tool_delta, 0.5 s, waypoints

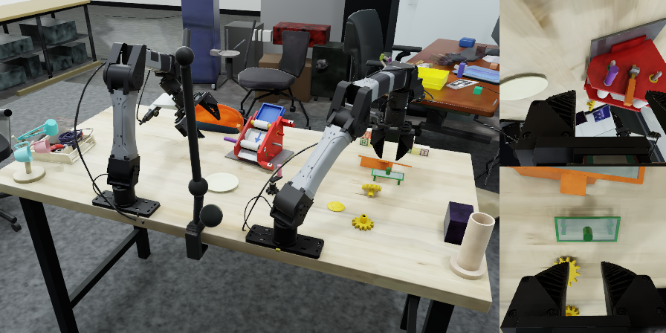R 438 637 1210, 1 100 -2, 95 -2 -32, 40. L -147 621 1396, 64 77 -8, 50 -34 79, 92. Camera 740, 0 49 87, 100 0 0

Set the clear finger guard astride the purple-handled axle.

R502502506503502502499 L500500500500500500501
